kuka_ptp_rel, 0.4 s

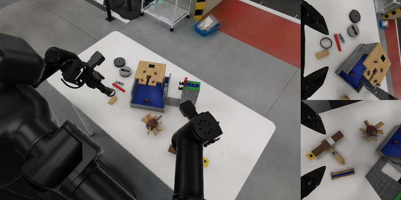R joints -20 -73 27 -117 -5 50 63, 407 -380 112, 14 18 -97, 93 -36 7, 95. L joints -9 27 -16 -128 95 74 74, 397 118 104, 56 -14 -82, -25 -97 0, 95. Camera 17 -490 976, 42 37 -83, 65 -76 -1

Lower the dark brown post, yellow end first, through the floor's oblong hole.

R: PTP_REL {A1 -6.03, A2 1.65, A3 7.07, A4 1.84, A5 8.06, A6 -0.93, A7 7.50}
L: PTP_REL {A1 -0.85, A2 2.76, A3 -2.25, A4 -0.19, A5 0.62, A6 -3.46, A7 -0.77}
